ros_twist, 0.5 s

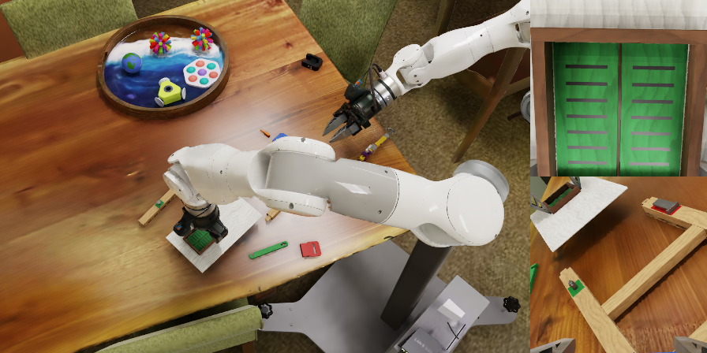R 397 11 105, 20 89 -40, 77 -40 -50, 43. L 443 427 58, 1 0 -100, 100 3 1, 64. Camera -33 693 1204, 36 -36 -86, -71 -70 0

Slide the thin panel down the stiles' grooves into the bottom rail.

right_twist: {linear: {x: 0.030, y: 0.041, z: -0.026}, angular: {x: -0.13, y: -0.26, z: 0.25}}
right_gripper: {position: 0.044}
left_twist: {linear: {x: 0.000, y: 0.000, z: 0.000}, angular: {x: 0.00, y: 0.00, z: 0.00}}
left_gripper: {position: 0.023}
